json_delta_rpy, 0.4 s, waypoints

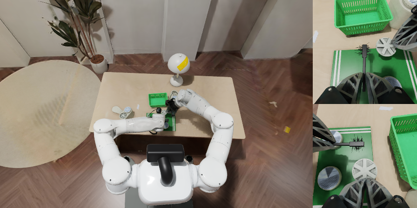R 516 -54 74, 4 45 -89, 100 -7 1, 6. L 455 16 81, 52 -3 -85, -9 -100 -2, 4. Camera -121 46 1245, 52 -2 -86, 0 -100 1

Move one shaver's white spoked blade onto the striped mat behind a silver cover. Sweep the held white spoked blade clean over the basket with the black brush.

{"right": {"position": {"x": -2.0, "y": -2.9, "z": -46.5}, "rotation": {"roll": -1.8, "pitch": 0.4, "yaw": 7.2}, "grip": 0.00}, "left": {"position": {"x": -13.3, "y": -9.6, "z": -54.8}, "rotation": {"roll": -1.5, "pitch": 0.5, "yaw": 8.3}, "grip": 0.00}}
